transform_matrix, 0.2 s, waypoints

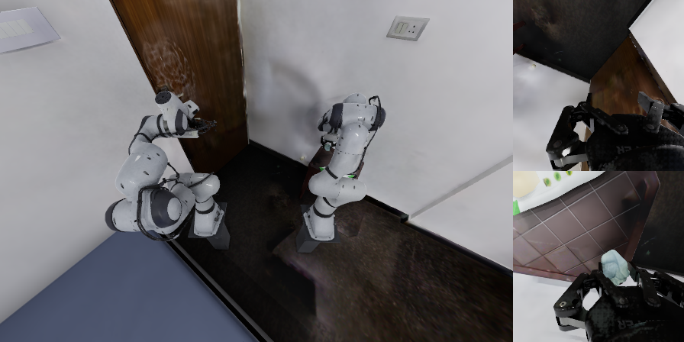R 560 -504 68, 0 0 -100, 33 94 0, 52. L 347 404 393, 49 -2 -87, 0 100 -3, 88. Camera -458 3 1034, 62 4 -79, 4 -100 -2
right matrix: -0.944 0.329 -0.001 0.560 0.329 0.944 0.004 -0.504 0.002 0.004 -1.000 0.068; gripper: 0.052
left matrix: -0.874 -0.005 0.486 0.347 -0.018 1.000 -0.023 0.404 -0.486 -0.029 -0.874 0.393; gripper: 0.088

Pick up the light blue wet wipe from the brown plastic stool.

right matrix: -0.944 0.330 -0.002 0.560 0.330 0.944 -0.004 -0.503 0.001 -0.005 -1.000 0.069; gripper: 0.012
left gripper: 0.084
